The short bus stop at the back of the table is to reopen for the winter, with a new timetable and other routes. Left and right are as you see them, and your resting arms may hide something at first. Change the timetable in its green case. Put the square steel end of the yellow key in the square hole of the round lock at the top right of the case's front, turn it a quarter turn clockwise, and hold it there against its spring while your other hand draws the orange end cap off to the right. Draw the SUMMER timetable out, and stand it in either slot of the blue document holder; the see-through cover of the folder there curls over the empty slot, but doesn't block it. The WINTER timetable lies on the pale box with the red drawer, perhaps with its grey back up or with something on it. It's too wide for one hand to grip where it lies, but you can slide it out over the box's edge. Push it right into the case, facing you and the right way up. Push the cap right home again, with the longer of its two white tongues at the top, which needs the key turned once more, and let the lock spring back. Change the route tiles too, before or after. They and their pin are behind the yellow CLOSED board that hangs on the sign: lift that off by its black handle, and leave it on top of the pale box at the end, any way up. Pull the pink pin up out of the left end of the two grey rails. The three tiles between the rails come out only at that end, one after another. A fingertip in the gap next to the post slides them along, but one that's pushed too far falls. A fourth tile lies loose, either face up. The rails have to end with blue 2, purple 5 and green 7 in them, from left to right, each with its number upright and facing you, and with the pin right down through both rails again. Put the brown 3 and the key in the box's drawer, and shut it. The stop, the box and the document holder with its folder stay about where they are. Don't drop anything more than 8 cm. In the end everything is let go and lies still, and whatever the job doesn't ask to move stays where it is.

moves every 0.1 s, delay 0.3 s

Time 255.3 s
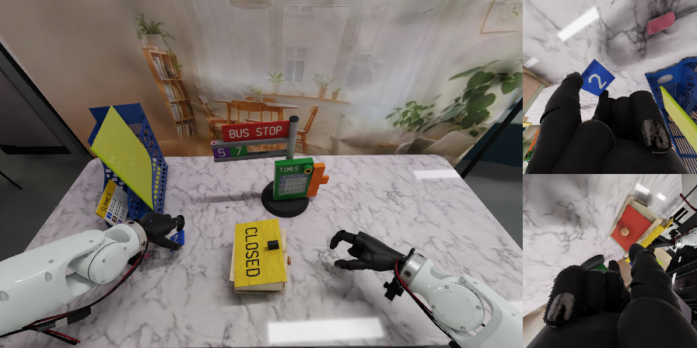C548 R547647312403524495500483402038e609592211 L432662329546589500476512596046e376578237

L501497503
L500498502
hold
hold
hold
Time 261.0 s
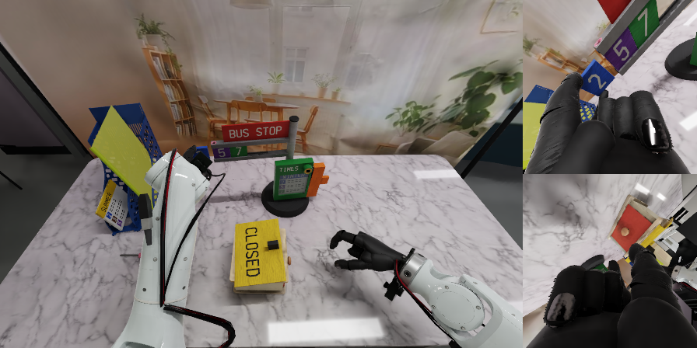C548 R547647312403524495500483402038e609592211 L452615369493496600499600504046e454619249

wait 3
L503499502499500501490
L507497503
L509497503
L510498502
L510499501e511497501
L510499501e512497501
L511500501
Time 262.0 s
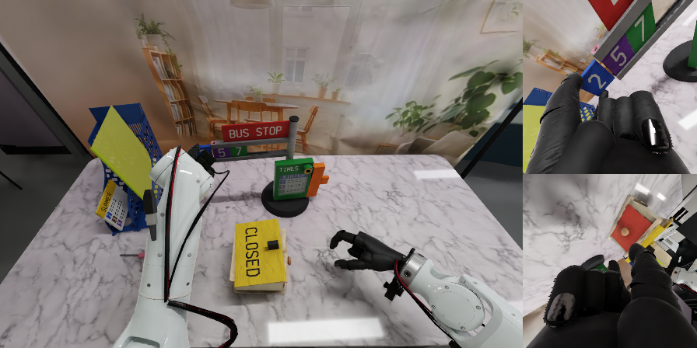C548 R547647312403524495500483402038e609592211 L454614370494497600499600503046e455618250

L510500501
L510499501
L506499500
L506499500
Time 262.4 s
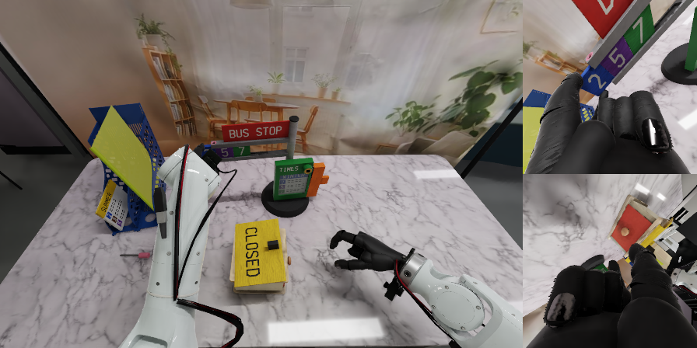C548 R547647312403524495500483402038e609592211 L458614371493497600498600503046e458617250

L507500501
L507500501
L503499500
hold
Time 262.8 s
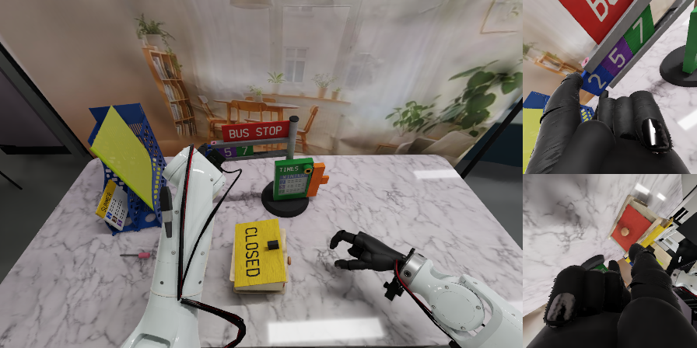C548 R547647312403524495500483402038e609592211 L459614371493497600499600503046e459617250

hold
hold
L500499500499500500518
L500499500499500500518
L500500500500500500516
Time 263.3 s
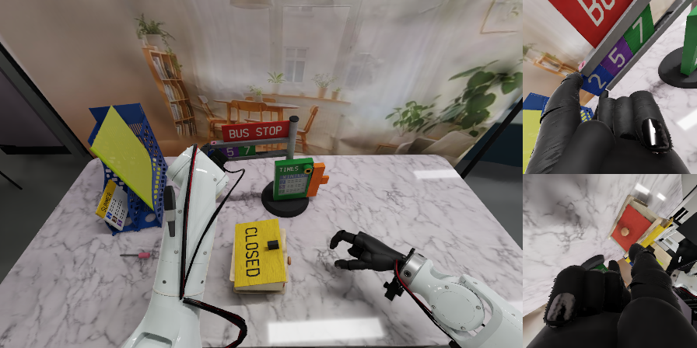C548 R547647312403524495500483402038e609592211 L461615371494497600499600503046e460617251

hold
hold
hold
hold
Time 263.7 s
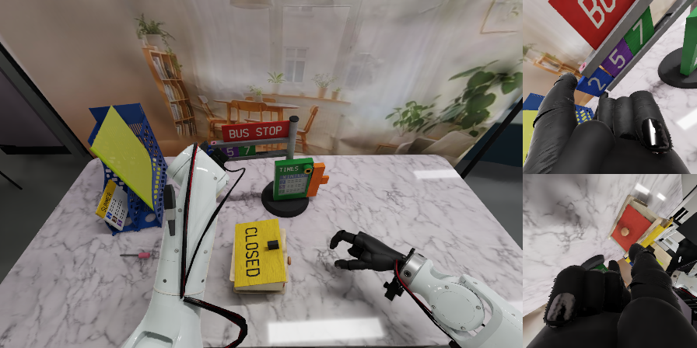C548 R547647312403524495500483402038e609592211 L461614371494497600499600503057e460617251

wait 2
L494499499500500499500
L489499499501501498500
L479496498502502496500
L474494497502502495500
L479482498501505494500
L489474499500509494500
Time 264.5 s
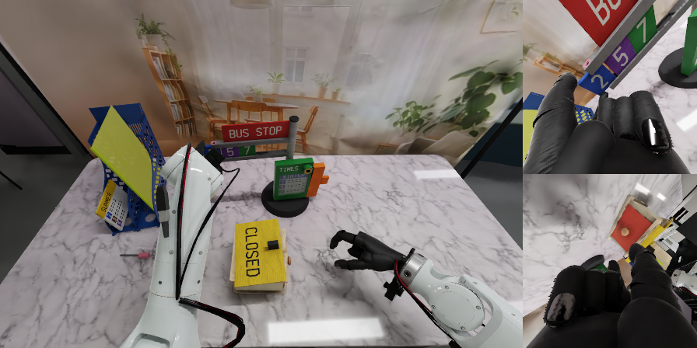C548 R547647312403524495500483402038e609592211 L459614371495496600501600504057e459617251

L498473502501507496500
L505478503502504497500e493496512
L513489503e491499507
L518493503
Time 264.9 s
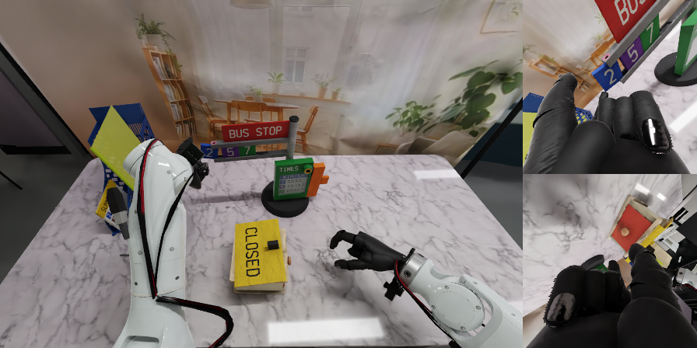C548 R547647312403524495500483402038e609592211 L453610370503497600508600502058e457617251

L523496503
L525497503500503499500
L524499502500504498500
L525500502500504498500e498500502
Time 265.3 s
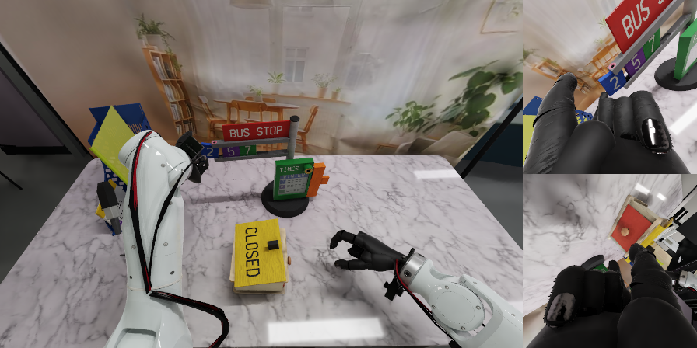C548 R547647312403524495500483402038e609592211 L454605371504496600509599504058e455616254

L526502501500504498500e498500501
L527503501500505499500
L525504501499505499500
L525503501499505498500
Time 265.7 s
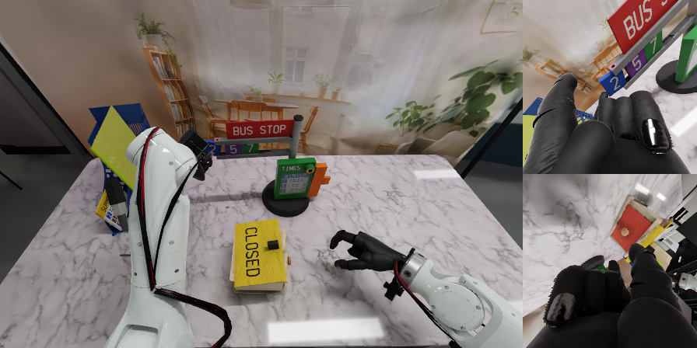C548 R547647312403524495500483402038e609592211 L456603371501495600509599505058e455616255

L525502501500505498500
L523502500500505498500
L521503500499505498500
L519503499499504498500
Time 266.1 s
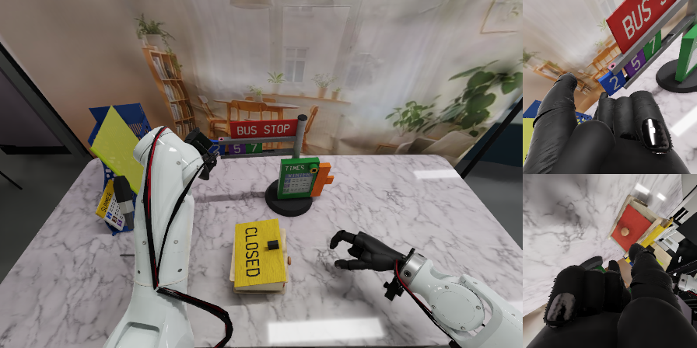C548 R547647312403524495500483402038e609592211 L459603372502495600509600505058e455616255

L518503499499504498500
L518503499500504498500
L518503500500504498500
L518503500500505499500
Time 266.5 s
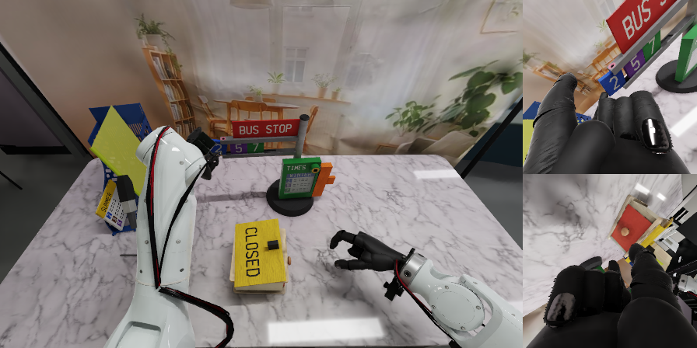C548 R547647312403524495500483402038e609592211 L460603372502495600509600505058e456616256

L517503499499505499500
L517503499499505499500
L517503499499504498500
L517502500500504498500
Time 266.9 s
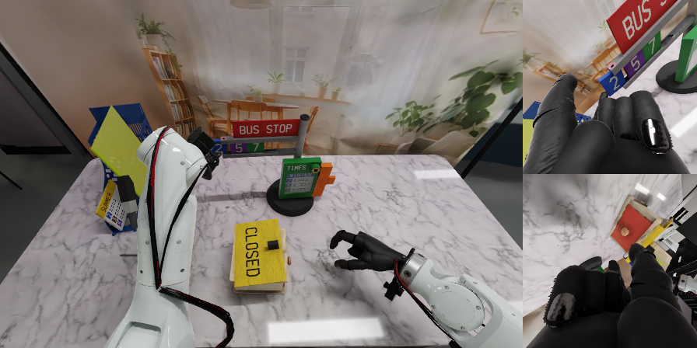C548 R547647312403524495500483402038e609592211 L460603372502495600509599505058e456616255

L518502500500504498500
L517502500500505498500
L517502499499505498500
L517503499499504498500
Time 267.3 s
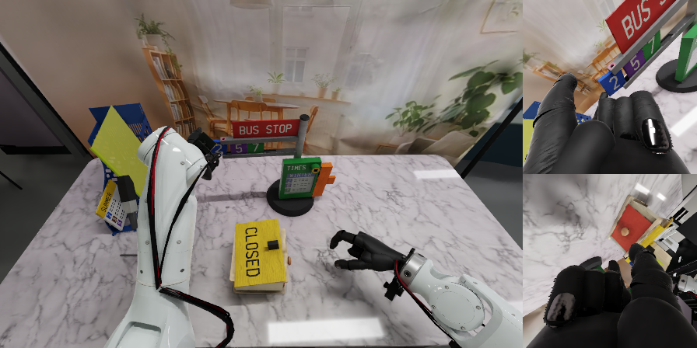C548 R547647312403524495500483402038e609592211 L460603372502495600508600505058e456616255

L517502500500504498500
L516502500500504498500
L516502500500504498500
L516502500500504498500
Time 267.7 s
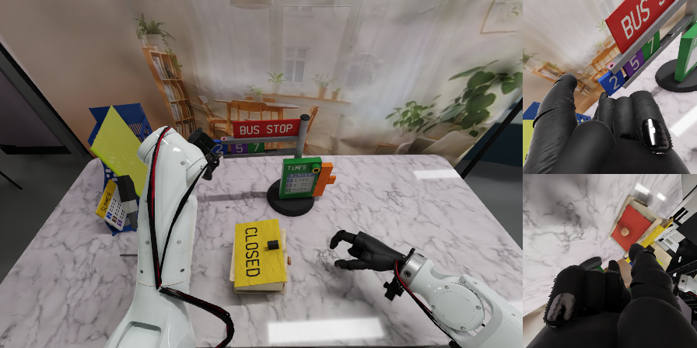C548 R547647312403524495500483402038e609592211 L461603372503495600509600504058e456616256

L516502500500504498500
L515503499499504499500
L515503499499504499500
L515503499499504498500
L516502500500504498500
L516502500500504498500
R498497503502500499500 L516502500500504498500
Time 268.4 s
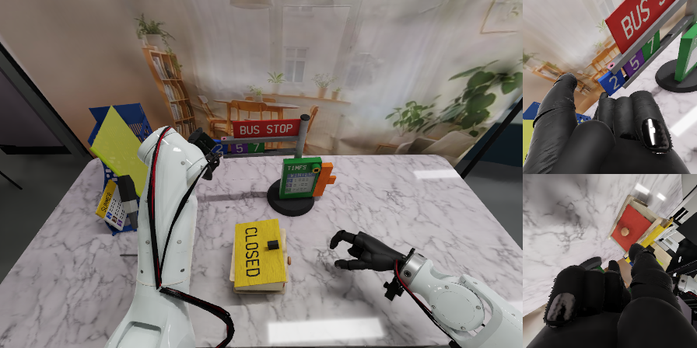C548 R547647312403524495500483402038e609592211 L461603372503495600509600504058e456616256

R496495505504499498500 L516502500500504498500
R489487512509498495500 L515502499500504498500
R484481518513497493500 L515502499499504499500
R480475522516496492507 L515502499499504499500
R479475523517496491507 L516502500500504498500
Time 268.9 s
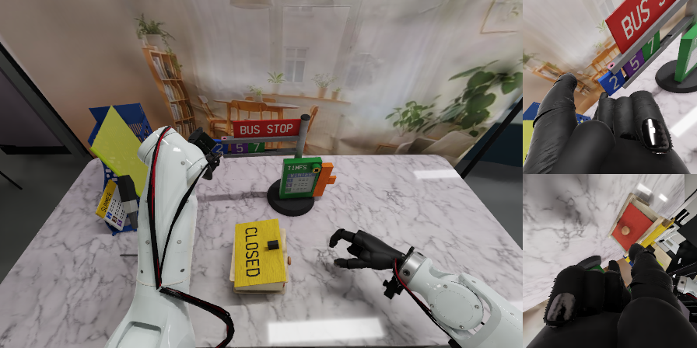C548 R546646313404527496501487401038e609592212 L461603372503495600509599505058e456616256

R478474523517496491507 L516501500500504498500
R478474523516496491500 L516501500500504498500
R478473523517496491505 L515502500500504498500
R478473523517495491500 L515502500500504498500
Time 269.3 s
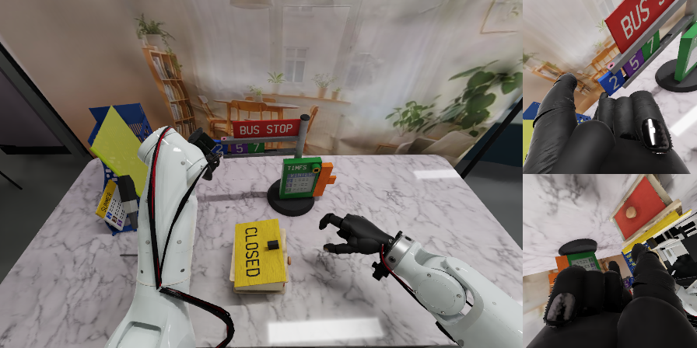C548 R539638322409541498506508401043e607595216 L461603372503495600509600504058e456616256

R478476522517495491500 L515502500500504498500
R478478521517496490500 L515502499500504499500
R477481518517496491500 L515502499499504499500
R477482517517496491500 L515502499499504498500
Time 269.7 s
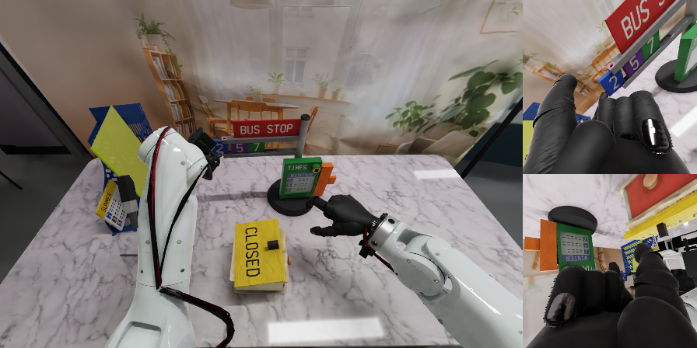C548 R531629330415553504515530406048e605599222 L461603372503495600509600505058e456616256

R478486515517496491505 L515501500500504498500
R478489514516496491505 L516501500500504498500
R477493512516496491505 L516501500500504498500
R477494511517496491500 L515501500500504498500
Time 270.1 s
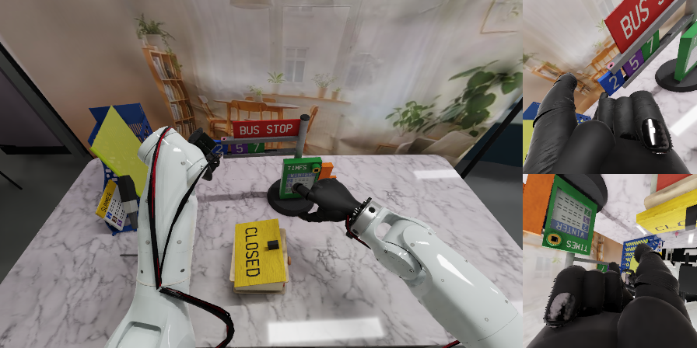C548 R523622337423563513526549417049e602603229 L461603372503496600508600504058e456616255

R477498508516497491500 L515501500500504498500
R477500507516497491500 L515501500500504498500
R476503505516496491500 L515501500500504498500
R477505504516496491500 L515501500500504498500
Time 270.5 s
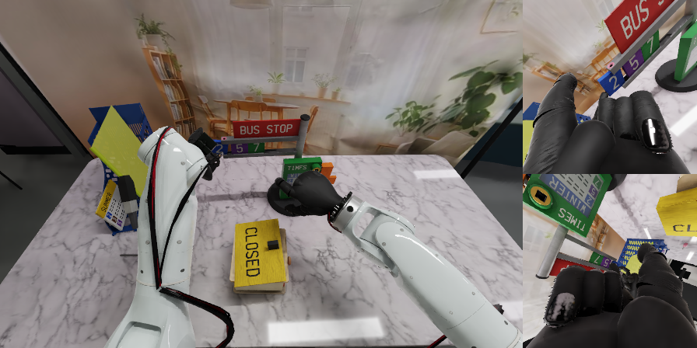C548 R514619342431568526537563432054e598606235 L461603372503496600508600504058e456616255

R477507502516497491500 L515501500500504498500
R477508502516497491500 L515501500500504498500
R476508502516496491500 L515501500500504498500
R476508504516496490500 L515501500500504498500
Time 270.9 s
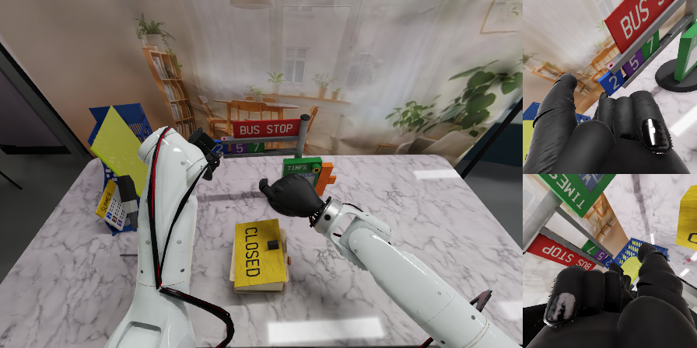C548 R505620344439569540550572451054e594608239 L461603372503496600508600504058e456616255

R476507508516497490500 L515501500500504498500
R475507513516497491500 L515501500500504498500
R475506519516497491500 L515501500500504498500
R475506524516497490500 L515501500500504498500
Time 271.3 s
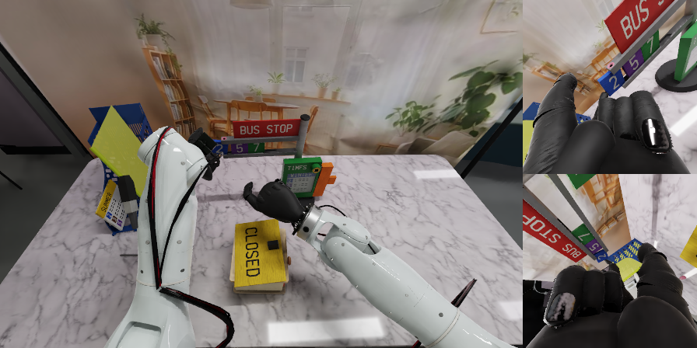C548 R496623345447565554562573472054e589610244 L461603372503496600508600504058e456616255

R477504529514497491500 L515501500500504498500
R478503531513498492500 L515501500500504498500
R480502532513498492500 L515501500500504498500
R479503532512498491500 L515501500500504498500
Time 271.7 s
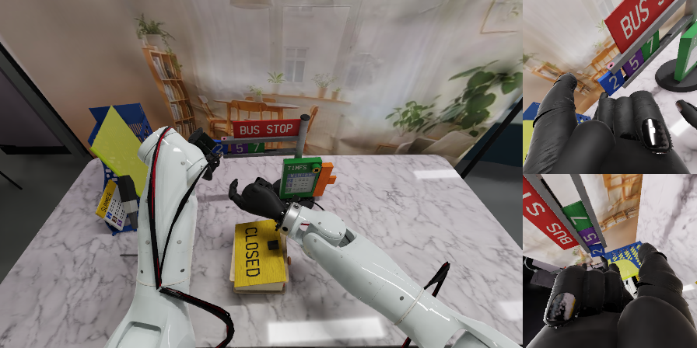C548 R486626353452558566572569491054e581611253 L461603372503496600508600504058e456616255

R488502521507499495500 L515501500500504498500
R490500518506499496500 L515501500500504498500
R490502519507499496500 L515501500500504498500
R491499515506499497500 L515501500500504498500
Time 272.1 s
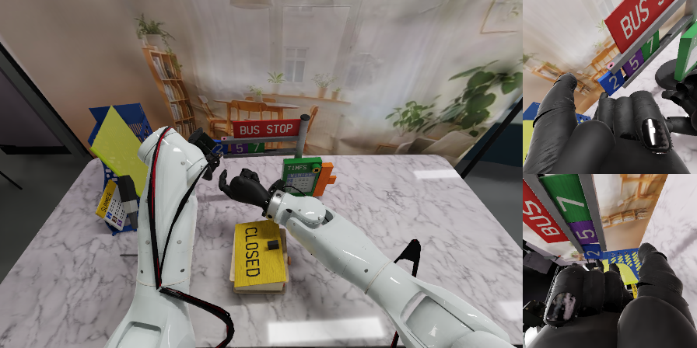C548 R478626364456551574579561505054e571609265 L461603372503496600508600504058e456616255

R494500513505500498500 L515501500500504498500
R495499514505500499500 L515501500500504498500
R495499510503500499500 L515501500500504498500
R497499509502500499500 L515501500500504498500
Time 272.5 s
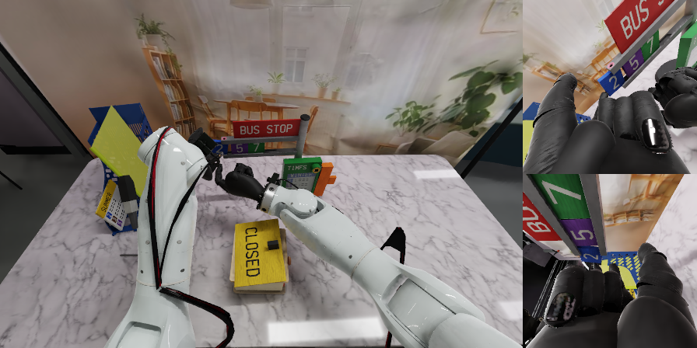C548 R475626371457546578581557511054e565607270 L461603372503496600508600504058e456616255

R497499508503500500500 L515501500500504498500
R497498508503500500500 L515501500500504498500
R498499508502500500500 L515501500500504498500
R498499508502500500500 L515501500500504498500
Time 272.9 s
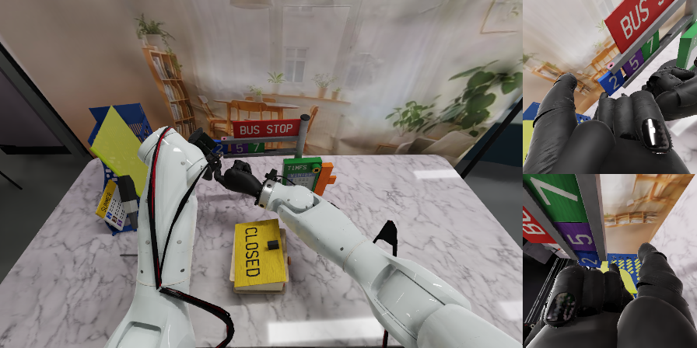C548 R473626375458543580582556513054e561605274 L461603372503496600508600504058e456616255

R497499508503500500500 L515501500500504498500
R498498507 L515501500500504498500
R499499504 L515501500500504498500
L515501500500504498500
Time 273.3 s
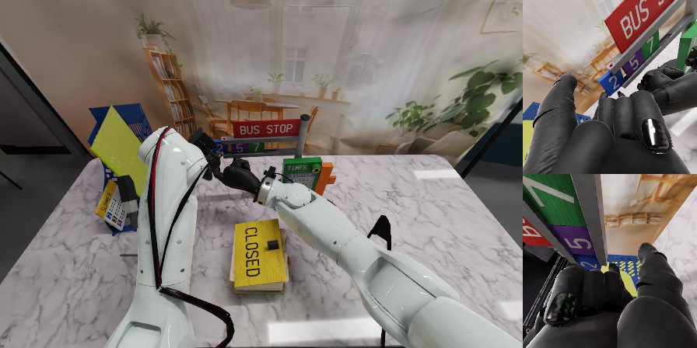C548 R472626377458540581582556515054e557604276 L461603372503496600508600504058e456616255

L515501500500504498500
L515501500500504498500
L515501500500504498500
L515501500500504498500
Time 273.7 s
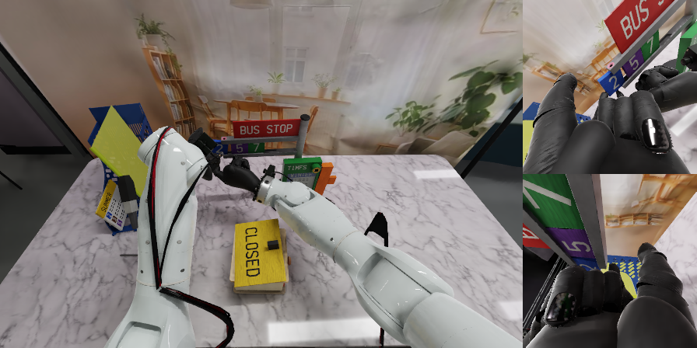C548 R472626379458539582582555516054e555603277 L461603372503496600509600504058e456616255

L515501500500504498500
L515501500500504498500
L515501500500504498500
L515501500500504498500
L515501500500504498500
L515501500500504498500
L515501500500504498500
L514501500500504498500
L513502500500504498500
L512502500500504498500
L512502500500504498500
L511502500500503498500
R500499500 L510502499500503498500
L508502499500503498500
R500498500 L507502500500503498500
R501498501 L506501500500503499500
R502498501 L505501500500503499500
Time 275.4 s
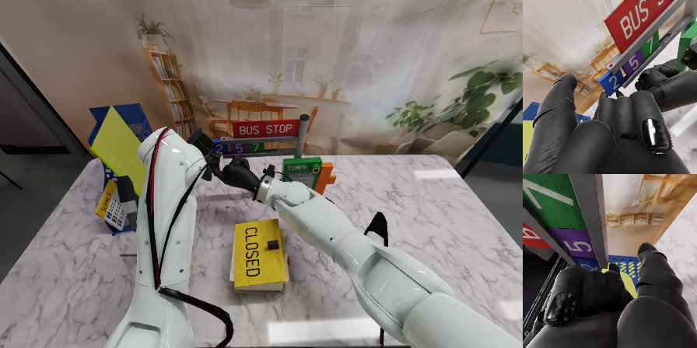C548 R472625379458539582582556516054e555603277 L460604372503496600509600504058e455616255

R502499501 L504501500500503499500
R501498501 L503500500501503499500
R501499501 L502499500
R502498501 L501500500
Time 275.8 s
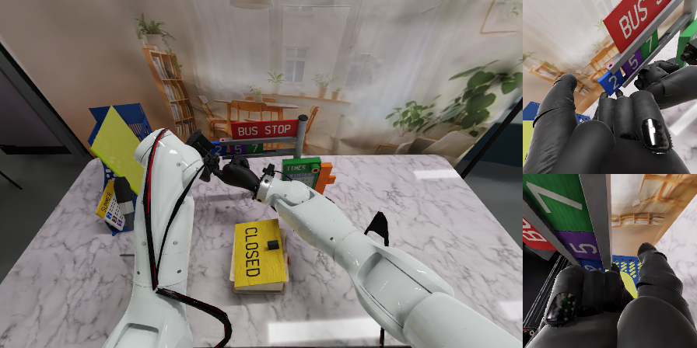C548 R472625379457539582582556516054e555603277 L459605372504496600509600503058e454616255

R502499501 L500500500
L499501500
L498502501
L498502501
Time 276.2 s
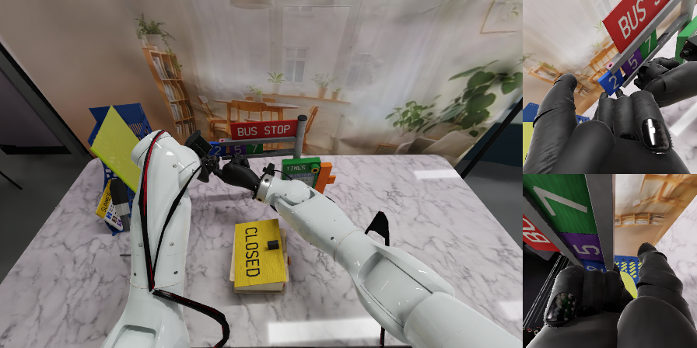C548 R472624379457539582582556516054e556603277 L459605372506495600510599504058e453616255

L497503501
L497504501
L496503501
L495502501
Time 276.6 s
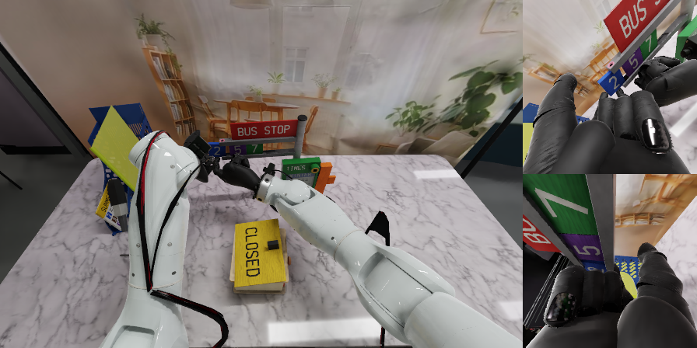C548 R472624379457539582582556516054e556603277 L459605372507495600510599504058e453617254

L495500502
L494499503
L495498503
L496498503
